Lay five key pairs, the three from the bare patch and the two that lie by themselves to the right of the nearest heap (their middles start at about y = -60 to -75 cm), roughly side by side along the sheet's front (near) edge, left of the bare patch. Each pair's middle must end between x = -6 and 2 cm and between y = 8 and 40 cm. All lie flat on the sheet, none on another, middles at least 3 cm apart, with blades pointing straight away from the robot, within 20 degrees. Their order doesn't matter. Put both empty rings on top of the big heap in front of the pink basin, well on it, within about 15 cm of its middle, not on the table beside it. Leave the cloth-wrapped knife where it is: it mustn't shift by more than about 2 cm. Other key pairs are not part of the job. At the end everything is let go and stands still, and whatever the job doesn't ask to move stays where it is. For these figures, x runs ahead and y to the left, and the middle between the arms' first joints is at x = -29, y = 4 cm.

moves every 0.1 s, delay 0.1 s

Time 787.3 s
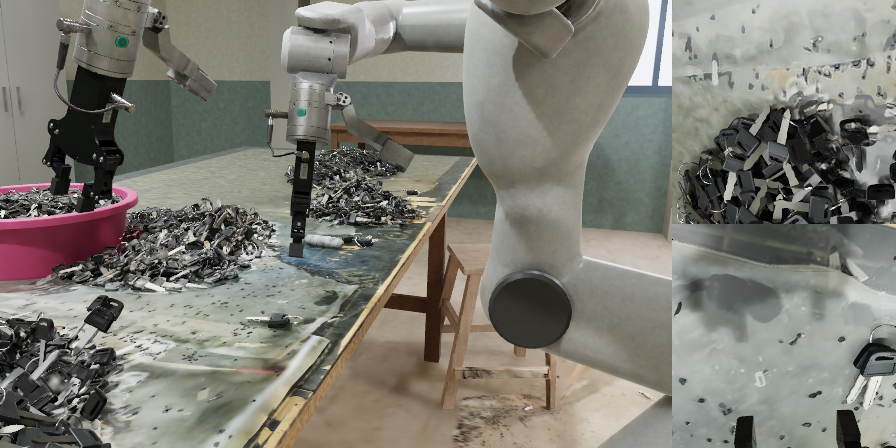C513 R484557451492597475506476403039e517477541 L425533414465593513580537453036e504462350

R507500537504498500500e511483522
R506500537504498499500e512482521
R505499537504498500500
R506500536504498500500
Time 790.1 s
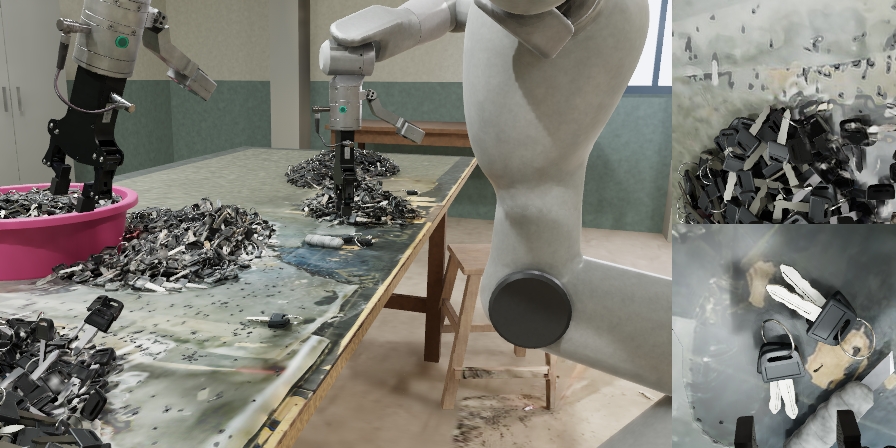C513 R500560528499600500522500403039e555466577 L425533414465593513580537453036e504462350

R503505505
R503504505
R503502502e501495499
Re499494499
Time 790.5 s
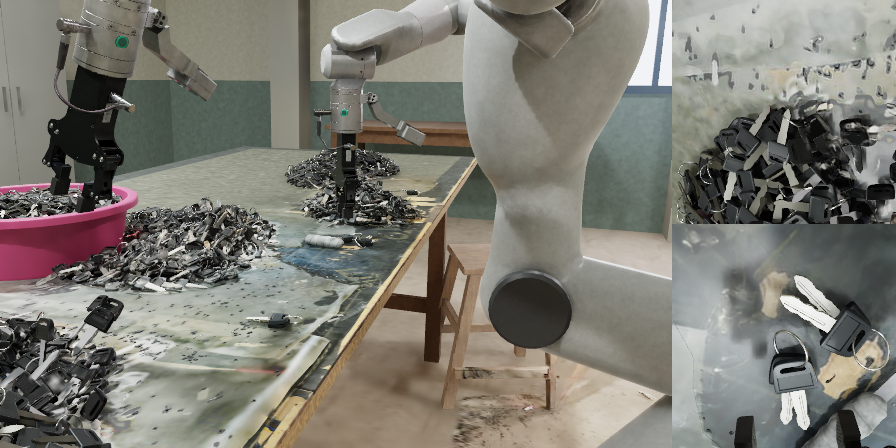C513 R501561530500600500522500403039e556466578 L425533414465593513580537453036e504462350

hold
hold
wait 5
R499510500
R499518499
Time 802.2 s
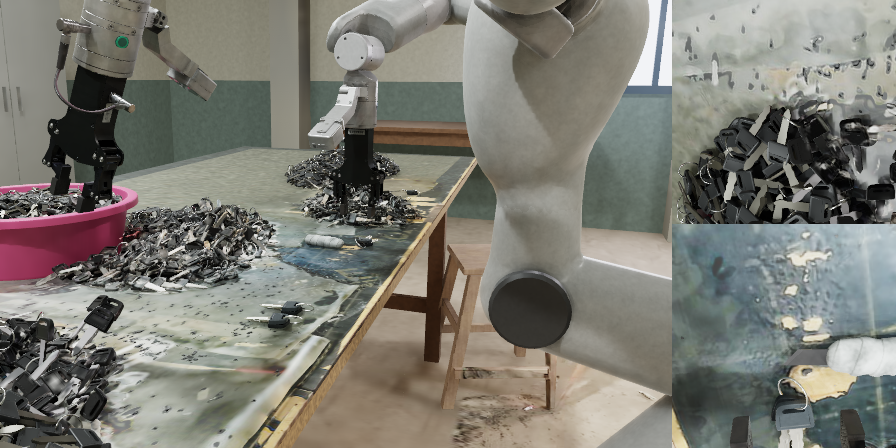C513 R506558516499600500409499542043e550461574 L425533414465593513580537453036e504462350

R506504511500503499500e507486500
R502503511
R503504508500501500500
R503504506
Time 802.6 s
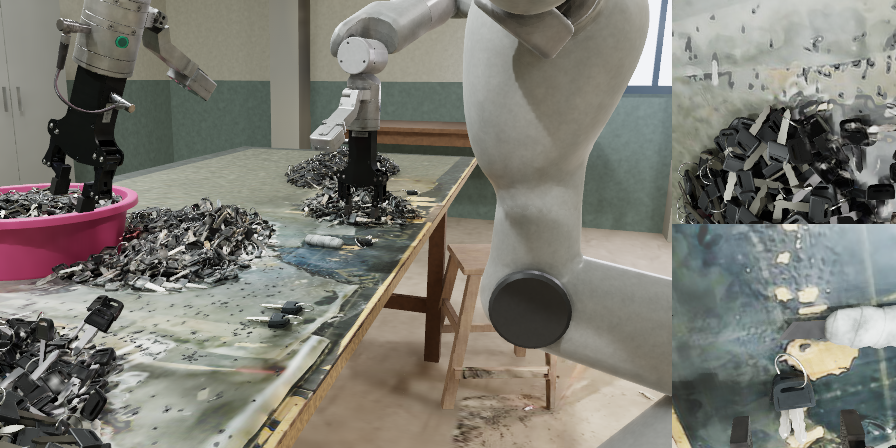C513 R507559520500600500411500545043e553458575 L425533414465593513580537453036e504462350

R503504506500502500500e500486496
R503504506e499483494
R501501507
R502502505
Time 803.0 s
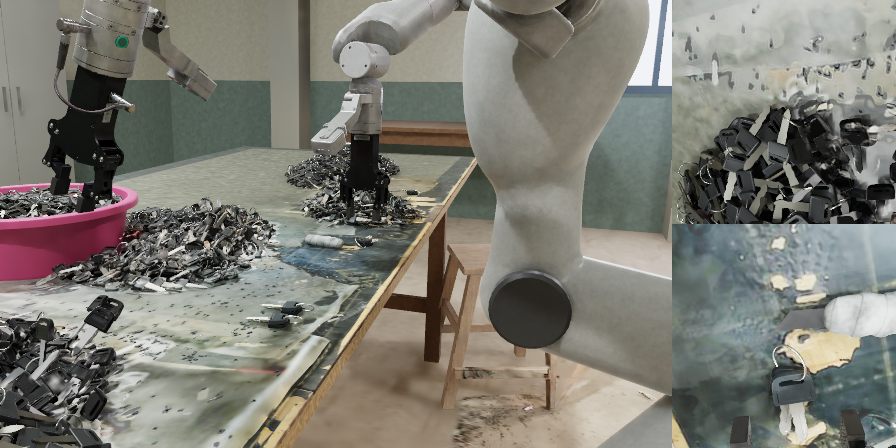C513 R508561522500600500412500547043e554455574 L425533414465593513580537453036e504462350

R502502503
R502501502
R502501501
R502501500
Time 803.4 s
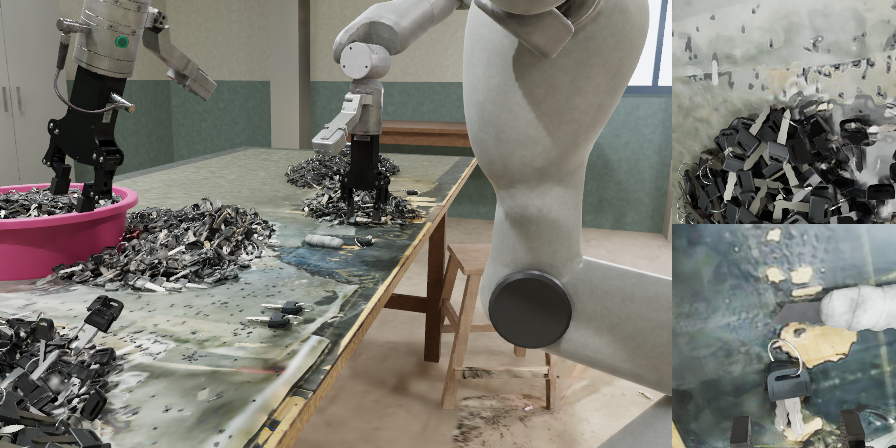C513 R508561523499600500412499547043e555455575 L425533414465593513580537453036e504462350

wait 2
R502510501
R502519501
R503516501
R502513500
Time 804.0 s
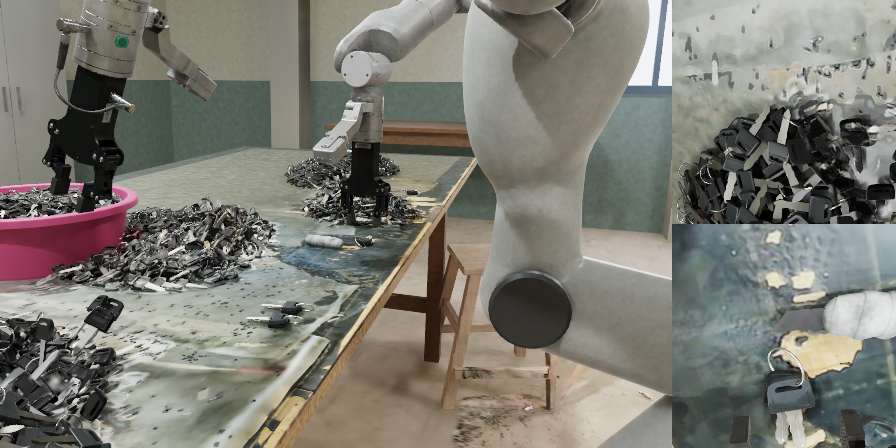C513 R509565523499600500412499547043e554457575 L425533414465593513580537453036e504462350

R500514500
R501514501
R502509500
R501507500
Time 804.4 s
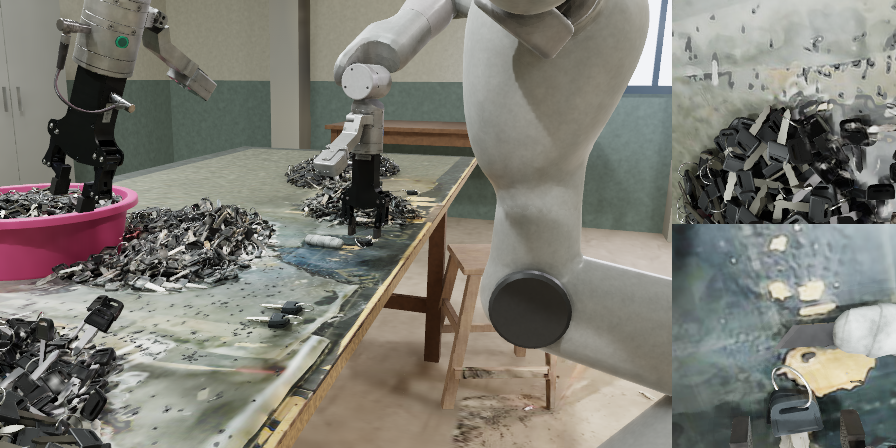C513 R509570524499600500412500547043e552459575 L425533414465593513580537453036e504462350

R500507500
R500507500
R500507500
R500505500
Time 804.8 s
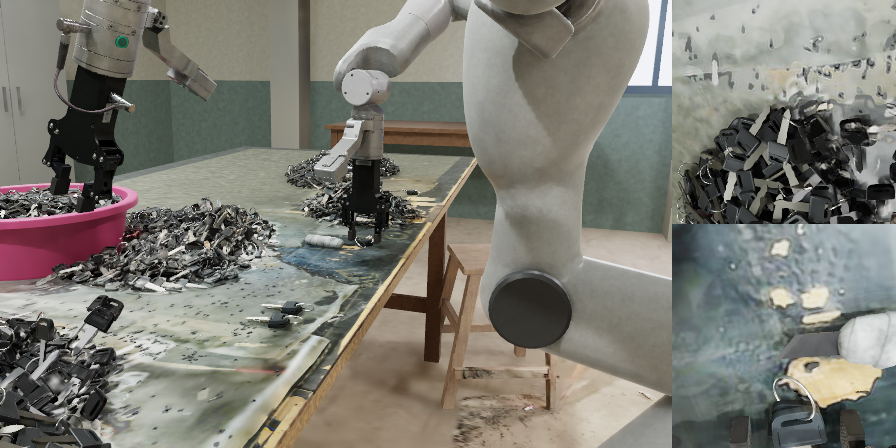C513 R509572523499600500412500547043e551461575 L425533414465593513580537453036e504462350

R501505501
R500506501
R500505501
R500503500
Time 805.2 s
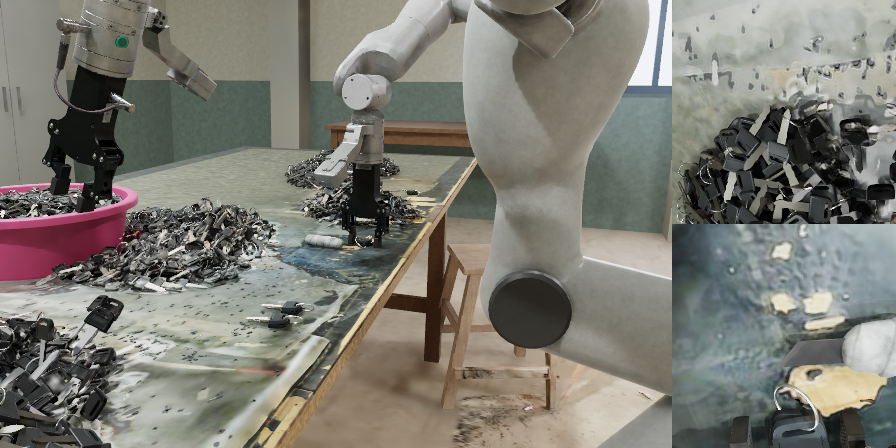C513 R509574523500600500412500547043e551461575 L425533414465593513580537453036e504462350

hold
R500501500500501499474
R500501500500501499474
R499501500500500500483
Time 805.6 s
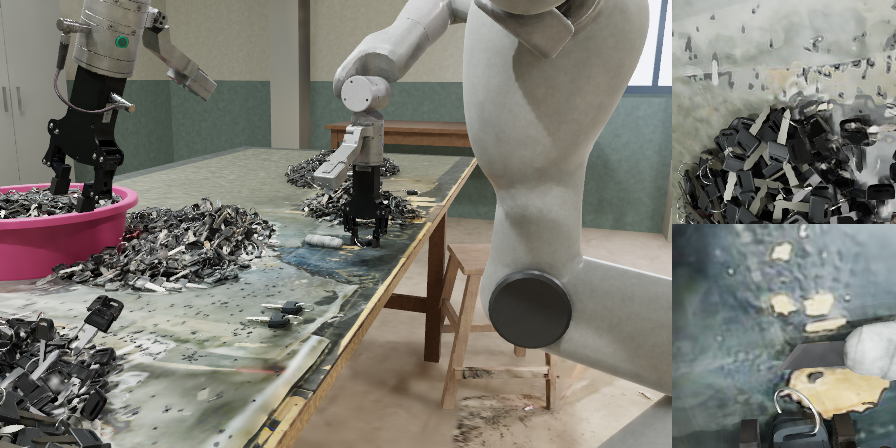C513 R509574524500600500412500547032e550462574 L425533414465593513580537453036e504462350

R500500500500500500490
R500500500500500500490
R500500500500500500490
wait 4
R500491499
R500481499
R496471495500498501490
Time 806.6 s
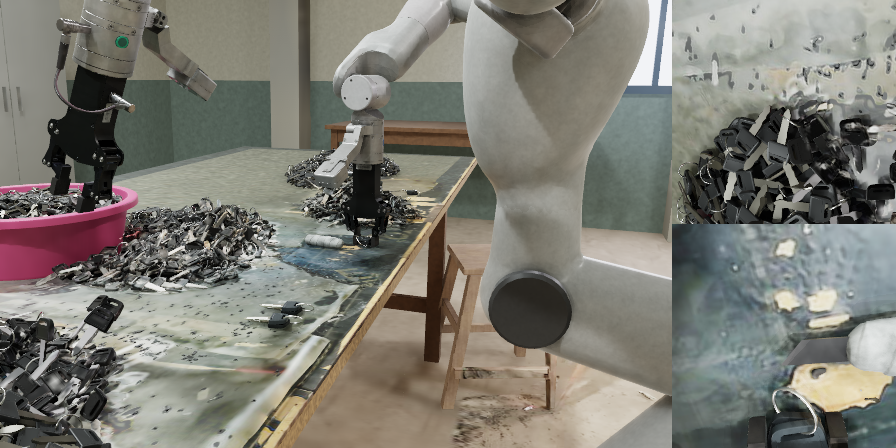C513 R510572523501600500412501547028e551461574 L425533414465593513580537453036e504462350

R494466491500497501490
R492469483500491501490
R490475477500486501490
R489485473500482501490
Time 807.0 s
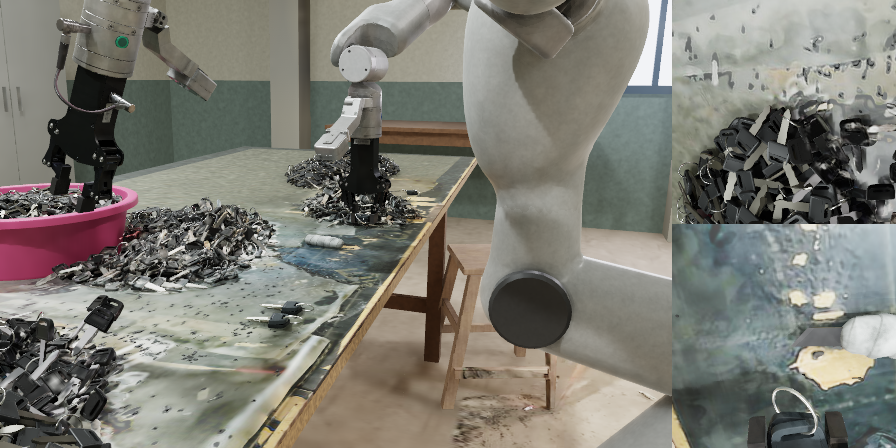C513 R508561518501600499408502539028e550454572 L425533414465593513580537453036e504462350

R489492472500481502490
R490496473500481501490
R490498473500480501490
R490499473500480501490
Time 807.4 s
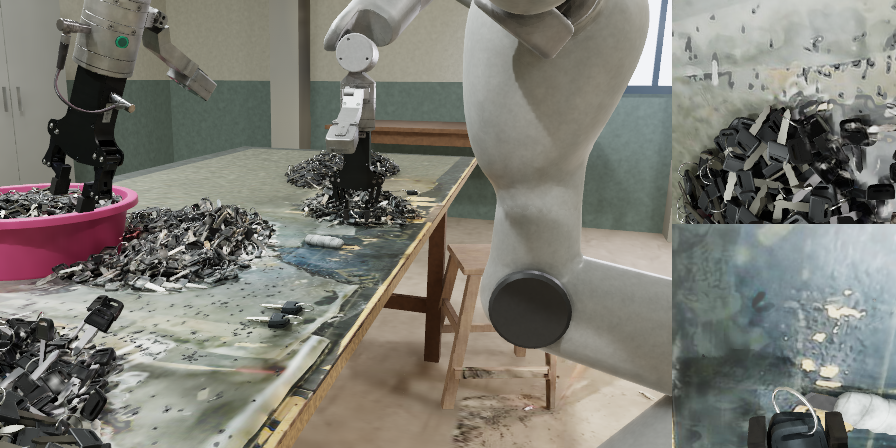C513 R504558507500600498401501513028e542448563 L425533414465593513580537453036e504462350

R491499472500480501490
R490498473500481501490
R490498473500481501490
R490499472500480501490e483502480
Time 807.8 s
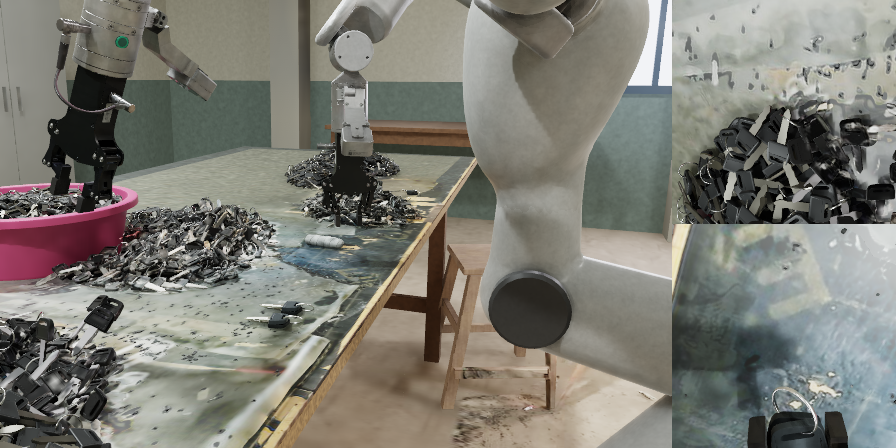C513 R501558495500600498401500484028e533446554 L425533414465593513580537453036e504462350

R491499472500480501490e484504480
R493501471499481500490
R492500472500481501490
R492500472500481501490
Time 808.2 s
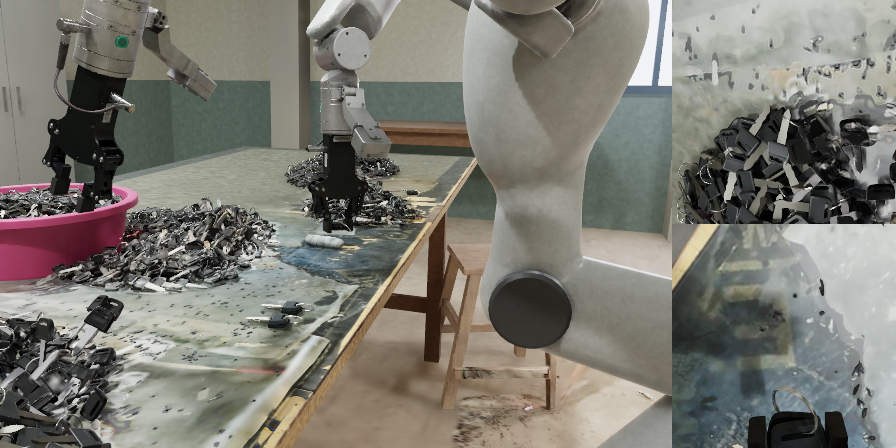C513 R497558484499600497410498457028e527446545 L425533414465593513580537453036e504462350

R492500471500480501490
R491500472500480501490
R492500472500481501490e487513485
R492500472500481501490e487517487
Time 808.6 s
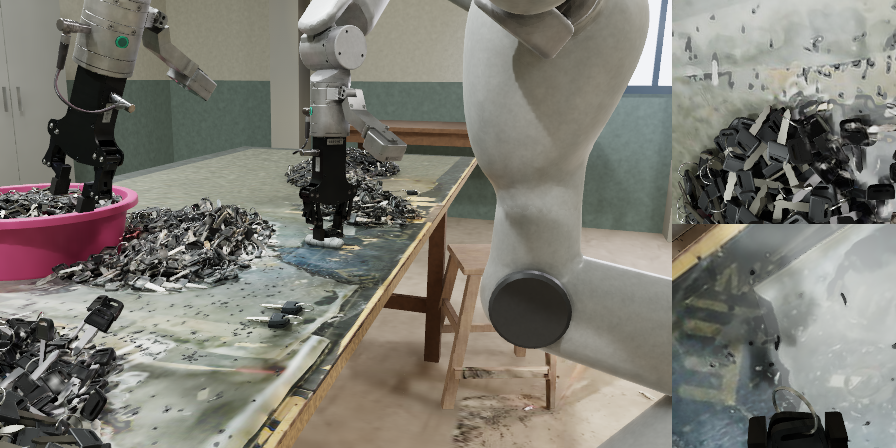C513 R493558473498600497426497432028e522446536 L425533414465593513580537453036e504462350

R494501470499481500490
R492501470499481501490
R491501471500481501490e489517483
R492507471500483501490e487525483
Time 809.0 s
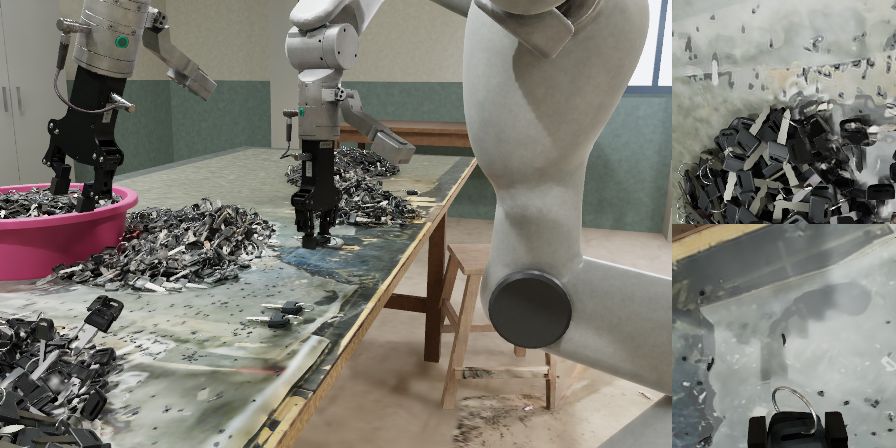C513 R489558462498600496449495414028e517451529 L425533414465593513580537453036e504462350

R495514469499486500490
R498511481500492499490
R498513489500496500490
R497517492500497500490e494524497
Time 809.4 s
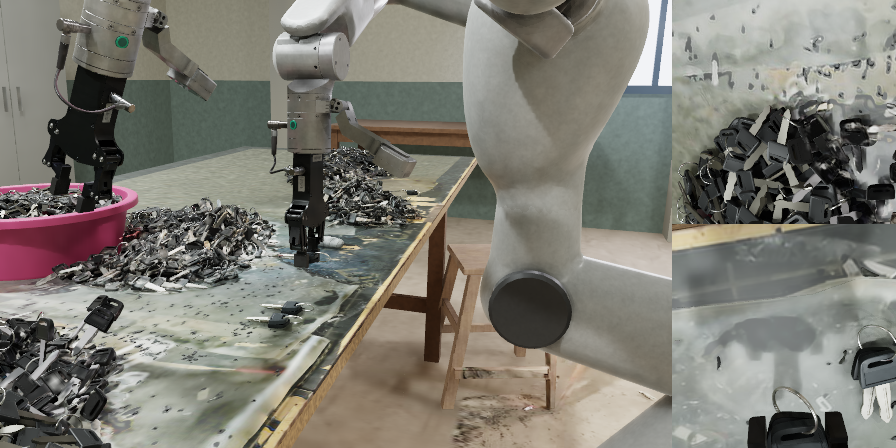C513 R487562452498600495464495407028e514459522 L425533414465593513580537453036e504462350

R499518492e494527498
R502511493
R501509496
R500509498
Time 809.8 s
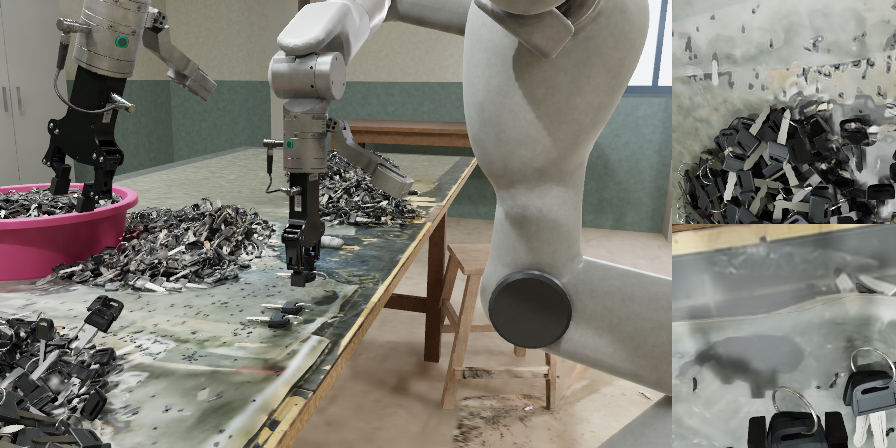C513 R486567450498600495466495406028e512466521 L425533414465593513580537453036e504462350

R500509499e498515503
R500508500e499516504
R501507498
R500506500
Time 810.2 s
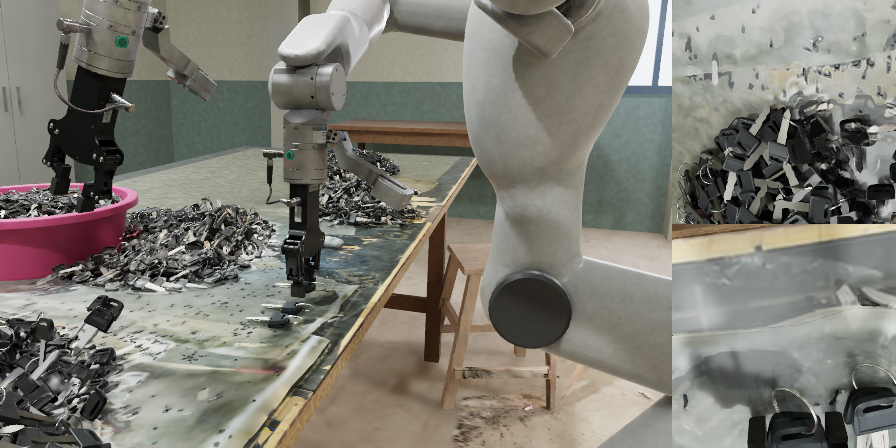C513 R486571449499600495466495406028e511471521 L425533414465593513580537453036e504462350

R499505501
R499506501
R499505500e500511503
R500502500500499500514e500509503
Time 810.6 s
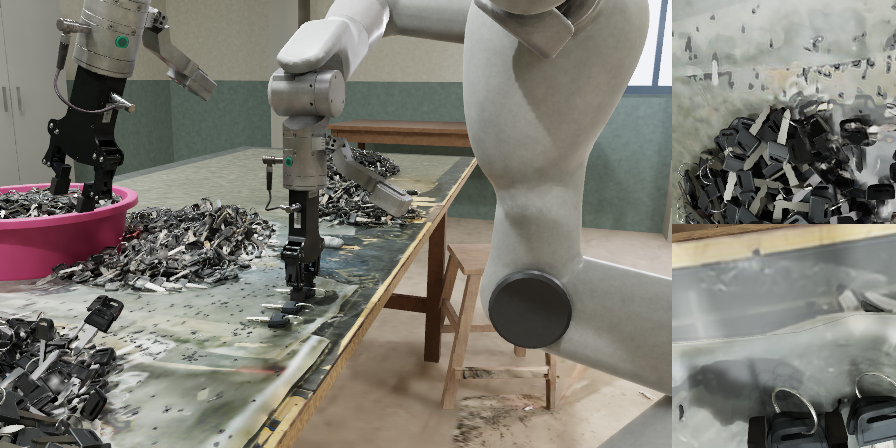C513 R486573449498600495466495406028e511472521 L425533414465593513580537453036e504462350

R501500499499500500507
hold
hold
hold
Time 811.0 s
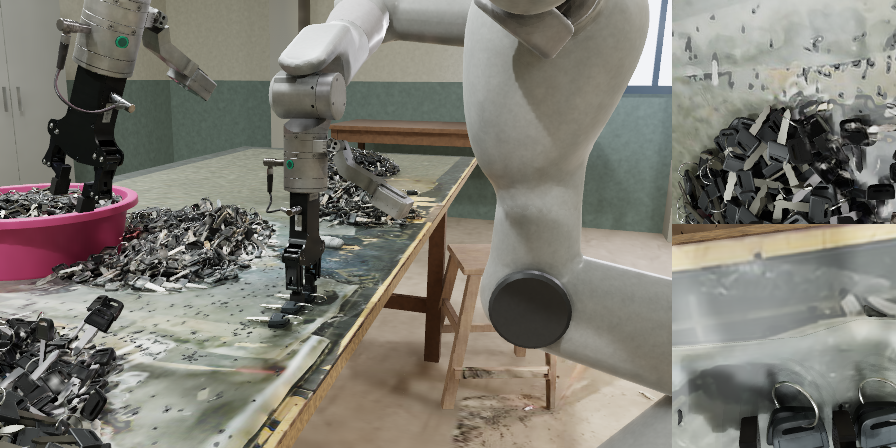C513 R486573449498600495466495406035e511474522 L425533414465593513580537453036e504462350

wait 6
R500489502
R500478503
R499471509501503500500
R499469515501506500500
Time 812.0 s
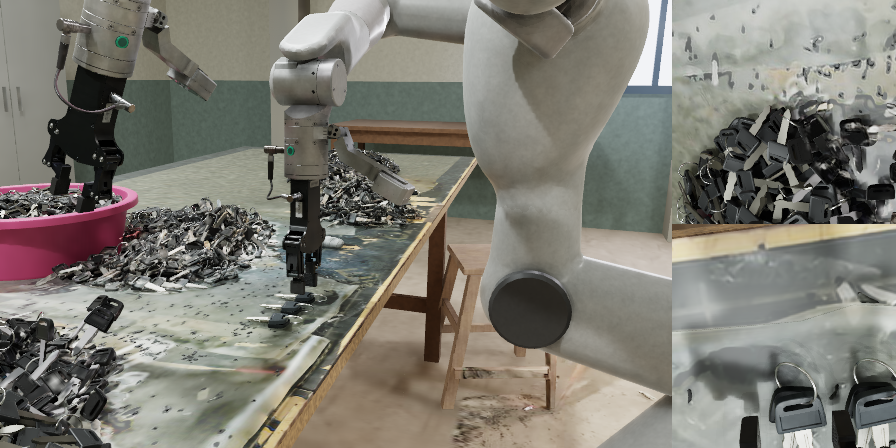C513 R486568450498600495466495406035e512471524 L425533414465593513580537453036e504462350

R499474524500510500509
R499480531500514500509
R500489535501518499506
R500495536501520499500
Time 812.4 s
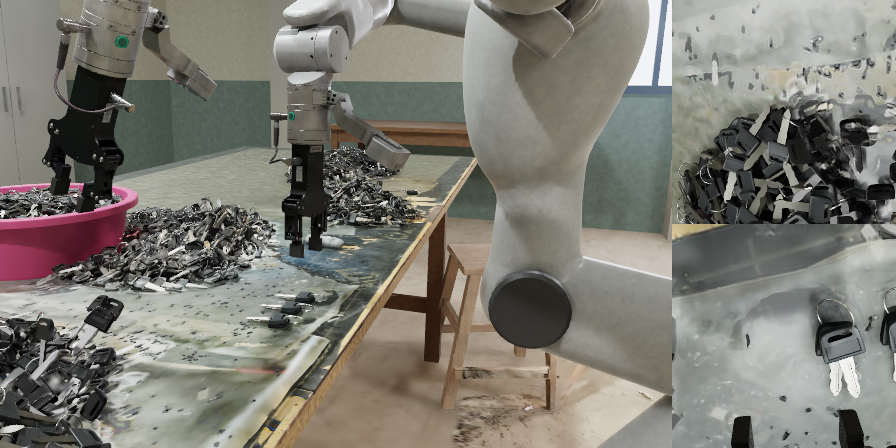C513 R486558460498600496450495413043e515465533 L425533414465593513580537453036e504462350

R501498537501520499500e512488525
R502499538501520499500e513486524
R500497539502520500500
R501497537502520500500
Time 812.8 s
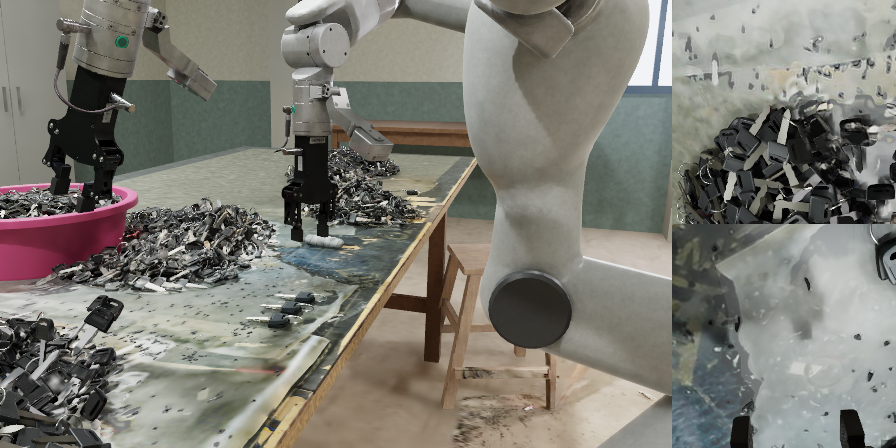C513 R487557474498600497427497432043e520462544 L425533414465593513580537453036e504462350

R502498536502520500500
R503498537501520500500
R503497537501520500500
R502497537502520500500e517491519
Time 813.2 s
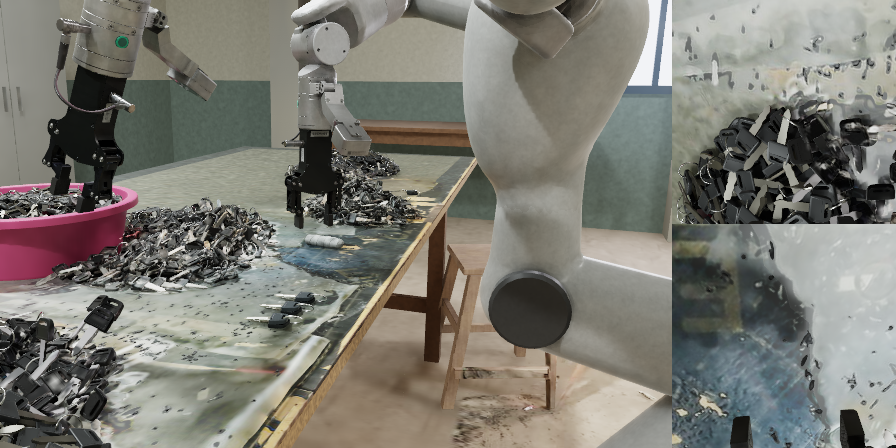C513 R488556489497600500410498456043e526460553 L425533414465593513580537453036e504462350

R502497536502520500500e517491517
R502496537502519500500
R503497537502520500500
R503497537502520501500
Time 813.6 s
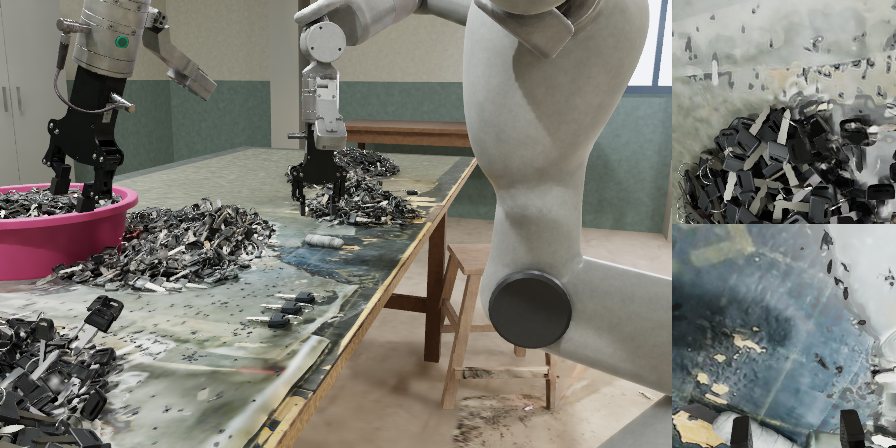C513 R489554503498600504401498483043e534458561 L425533414465593513580537453036e504462350

R503497536502520501500
R503497535502520501500
R503497535501520501500
R503496536501520501500
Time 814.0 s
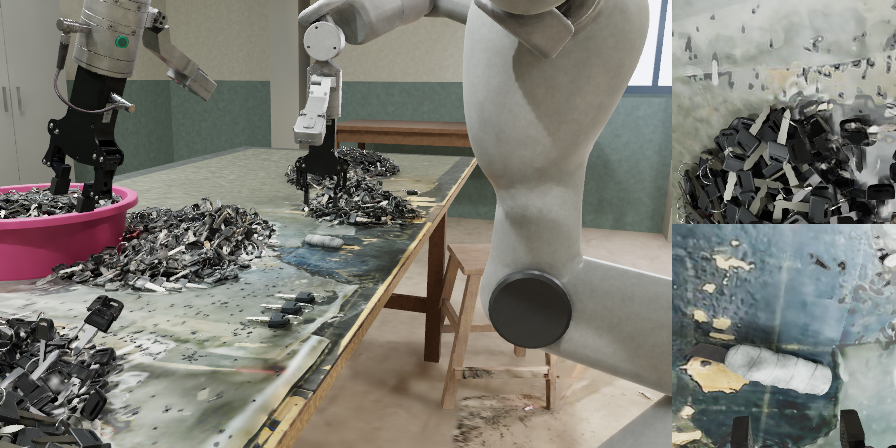C513 R490553518497600507401497512043e542459568 L425533414465593513580537453036e504462350

R503496536502521502500
R504497535502520502500
R504497534501520502500
R504497534500520502500e521492508
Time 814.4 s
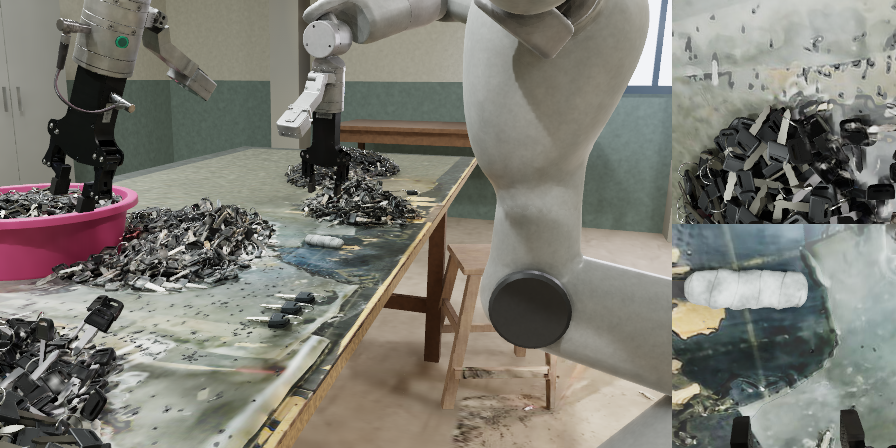C513 R491551532497599511409493541043e550460574 L425533414465593513580537453036e504462350

R503497535500520504500e521479504
R499494539502520506500
R500493538501519507500
R501494537500519507500
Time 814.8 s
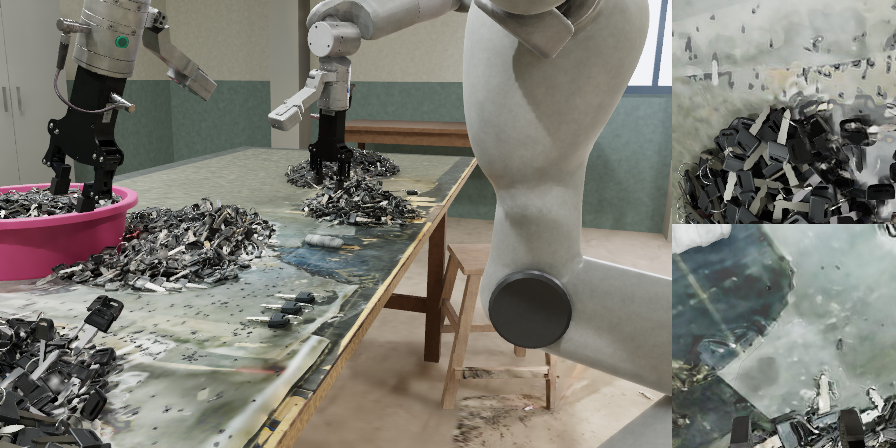C513 R492550546494599512425488565043e559455576 L425533414465593513580537453036e504462350

R503495536500519506500
R502495536500519506500e523497505
R502495536500519507500
R501495536500520508500
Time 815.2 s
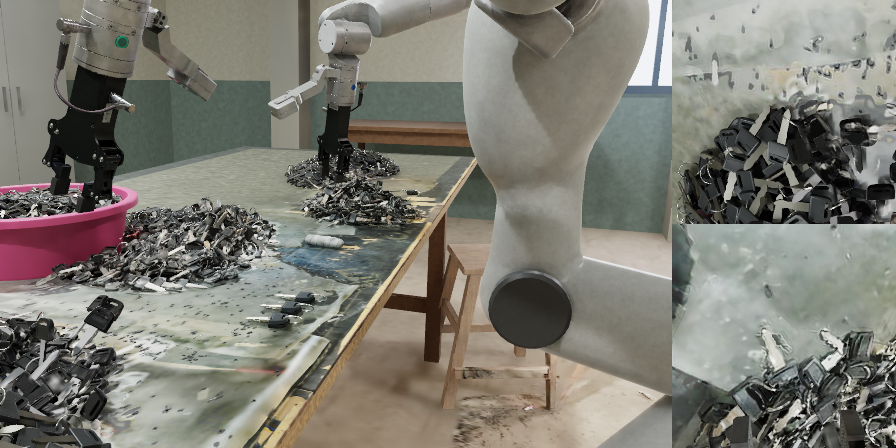C513 R493548560489598515447482582043e569455579 L425533414465593513580537453036e504462350

R503497535500520507500
R504498535500519507500
R504498535499519507500
R503498535499519508500
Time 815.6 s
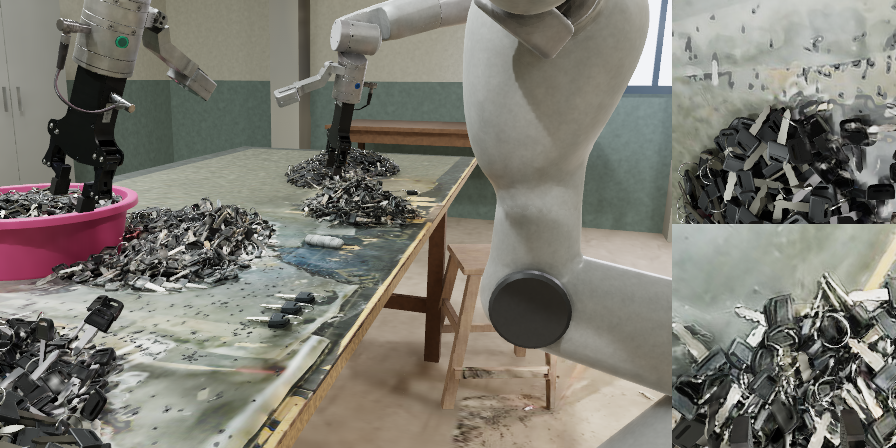C513 R494547574483597519474477594043e579459581 L425533414465593513580537453036e504462350

R503498536499520507500
R505498536499520506500
R504498537499520505500e513514502
R505500536499520505500e511514502
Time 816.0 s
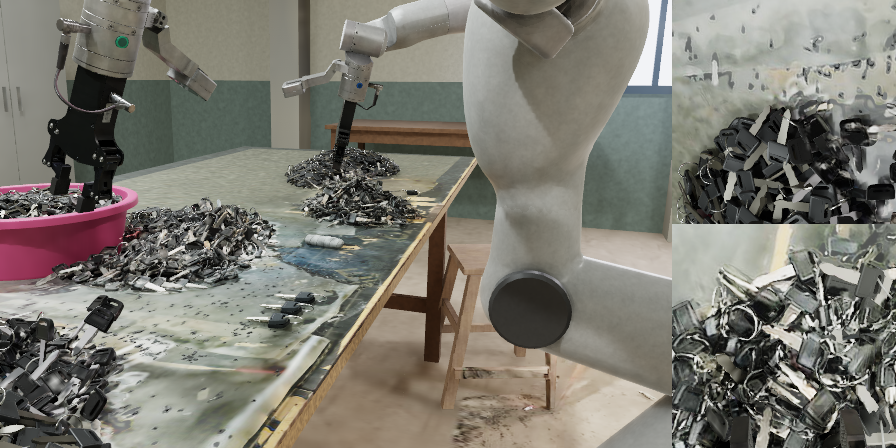C513 R496545589479595524503476597043e586463582 L425533414465593513580537453036e504462350

R507504536498520505500
R508503535498519505500
R508502536499520505500
R508502536499520505500
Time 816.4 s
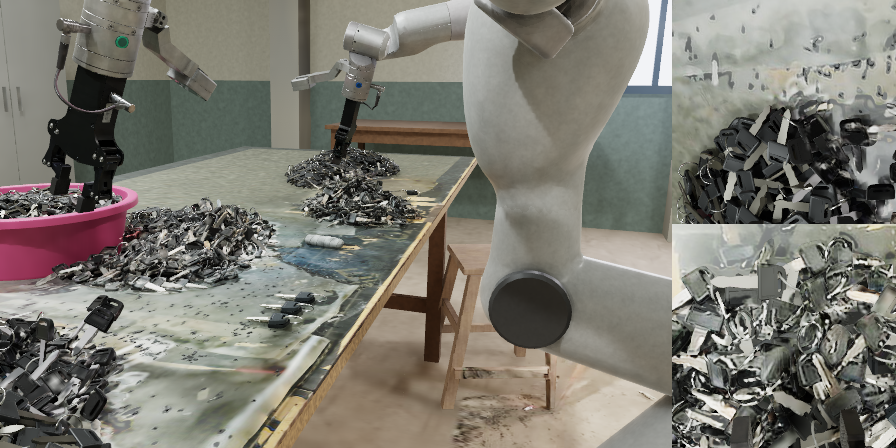C513 R498545603479594528532479592043e589467583 L425533414465593513580537453036e504462350

R509501536499519505500
R510502536499519506500e507511501
R511502536499520505500e504510501
R513505535498521504500
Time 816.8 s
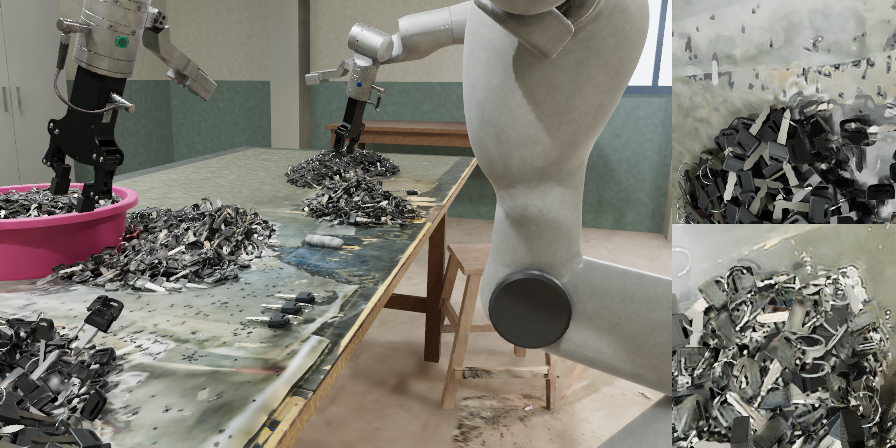C513 R501544618479592533558484580043e592469583 L425533414465593513580537453036e504462350

R513505535498520503500
R512503535498520503500
R512503535498520503500
R512505535498520503500
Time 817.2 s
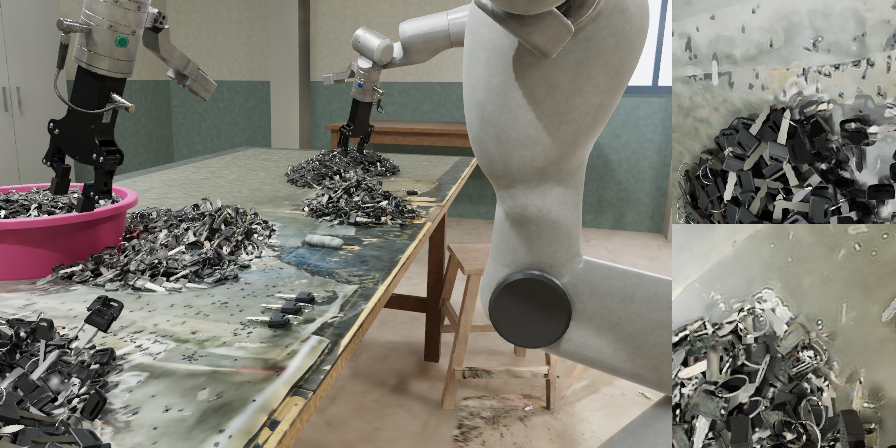C513 R506545632484592535580491560043e590470583 L425533414465593513580537453036e504462350

R513507535498520502500
R514507534499519502500e490520502
R515515532497519502500
R518522530496519501500
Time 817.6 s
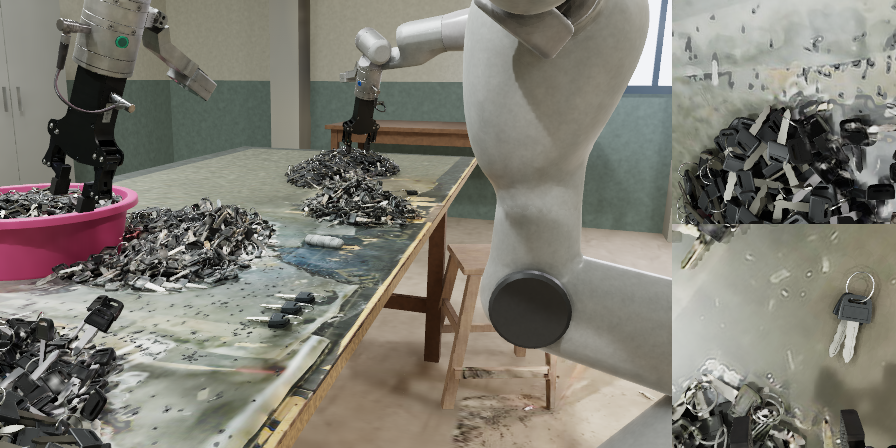C513 R510545647489592537594497535043e587473584 L425533414465593513580537453036e504462350

R512518516498512500500
R509520509498507500500
R506519511499507500500
R506517512499507500500
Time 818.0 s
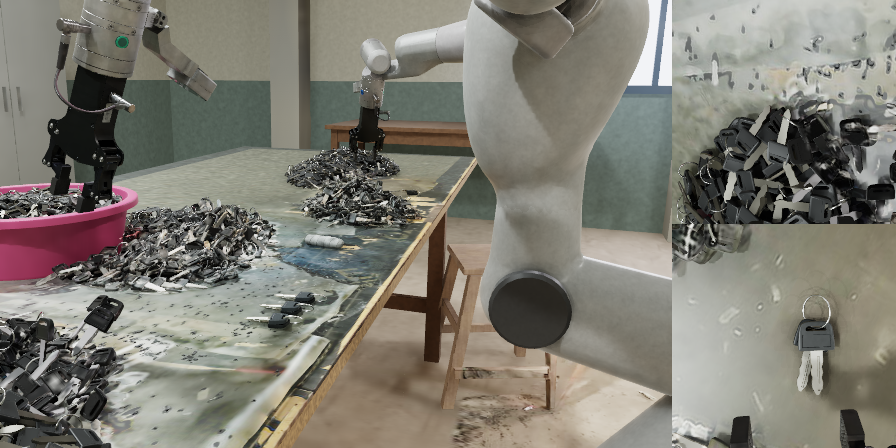C513 R514551655494593536598499519043e583479584 L425533414465593513580537453036e504462350

R502512507499504500500
R502512504
R500512502499502500500
R501511501e498513499
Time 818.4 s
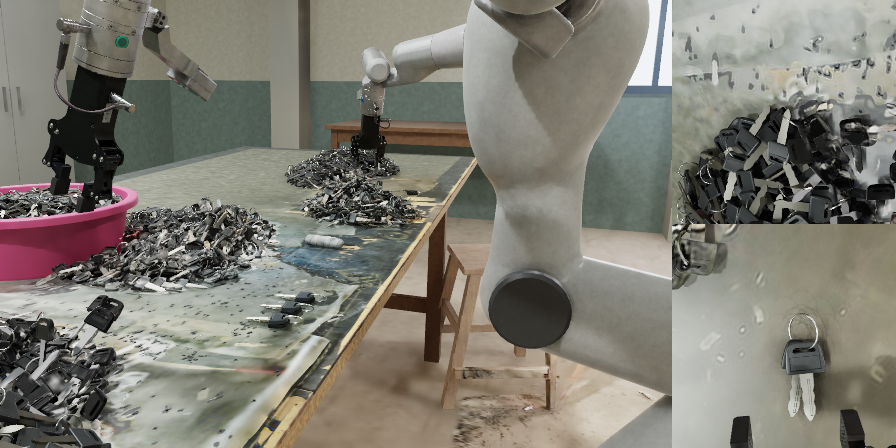C513 R516556658495593536599500513043e580481584 L425533414465593513580537453036e504462350

R501509500e500513499
R502513498
R503511500
R500508500500501500500
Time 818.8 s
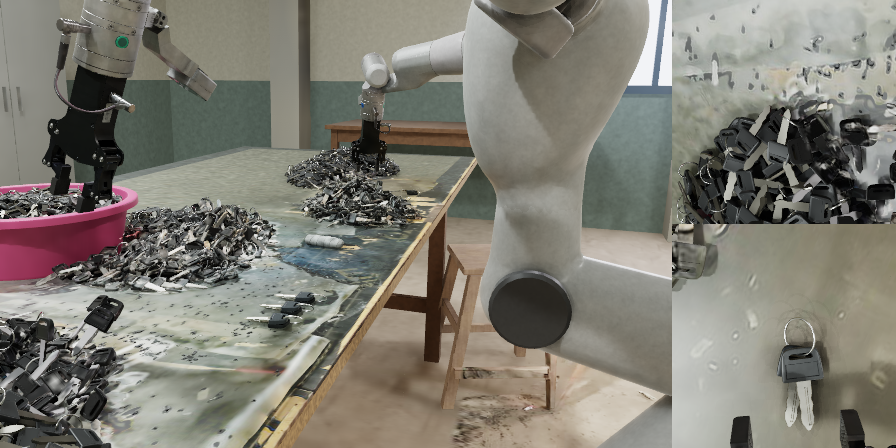C513 R516559658496593535599500512043e579485583 L425533414465593513580537453036e504462350

R501508501
R501506500e499510499
R501504500e500509499
R500506497
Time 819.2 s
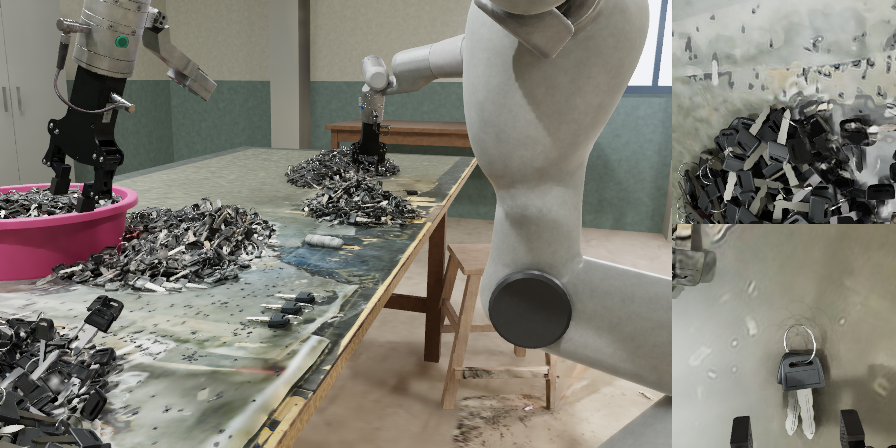C513 R516560659496593536599500511043e579486583 L425533414465593513580537453036e504462350

R501504499
R501502500
R500502499
hold
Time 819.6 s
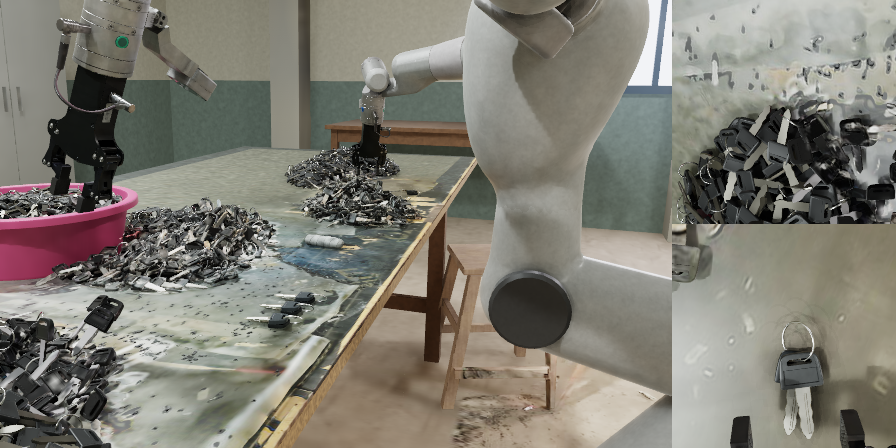C513 R516561658496593536599500511043e578487583 L425533414465593513580537453036e504462350

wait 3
R501508507500502500500
R502515514500504500500
R502512509
R501512505
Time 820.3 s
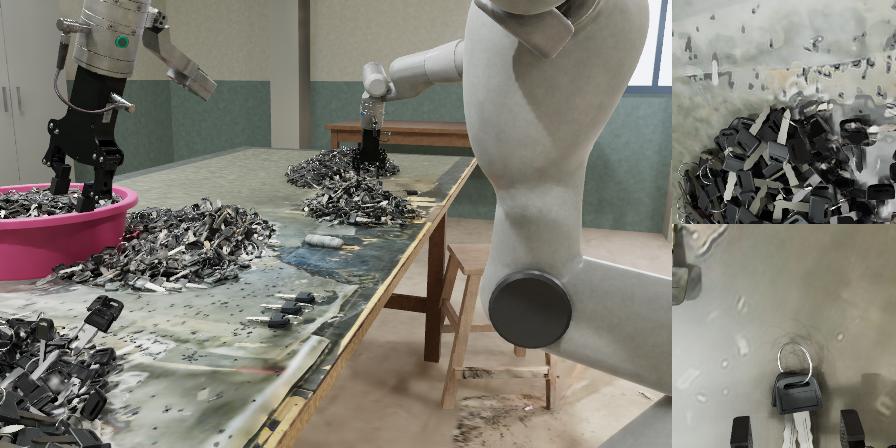C513 R516564661497593536600500508043e575489582 L425533414465593513580537453036e504462350

R501513506500502500500e489513496
R502513506e487514495
R499511500
R500508500
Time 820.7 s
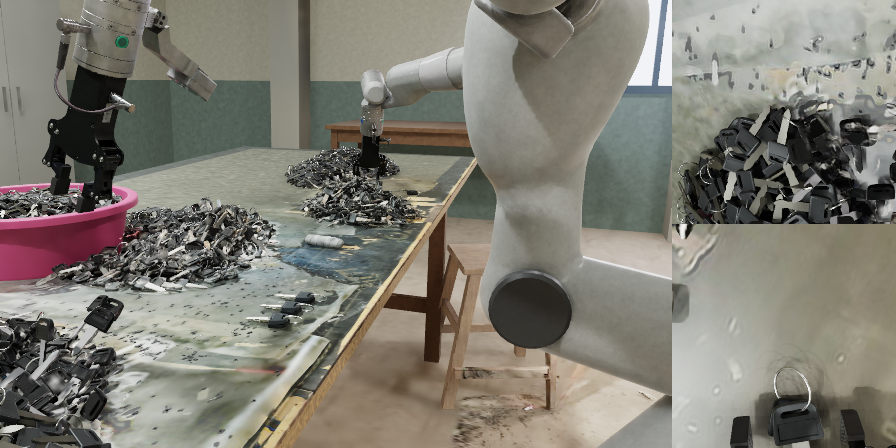C513 R517569664498593536600500506043e571492581 L425533414465593513580537453036e504462350

R500507501
R501507501
R501507501
R501505501
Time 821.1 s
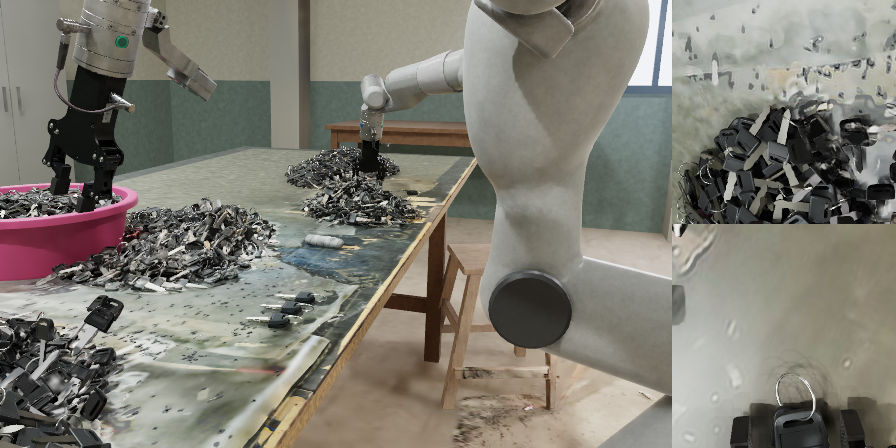C513 R517571664497593536600501506043e569494581 L425533414465593513580537453036e504462350

R501505500
R501505500
R501505500
R501503500e498506498
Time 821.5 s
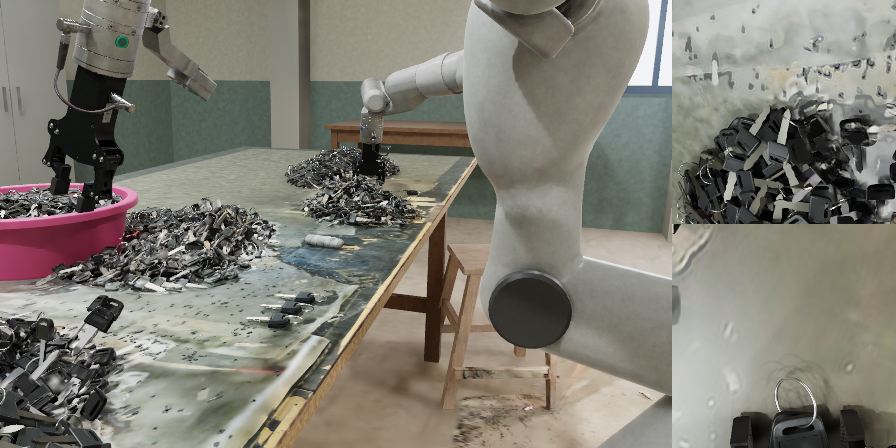C513 R517573664497593536600500506043e568494580 L425533414465593513580537453036e504462350

hold
R500502498499501500474
R501502499500500500474
R498502499500499500483
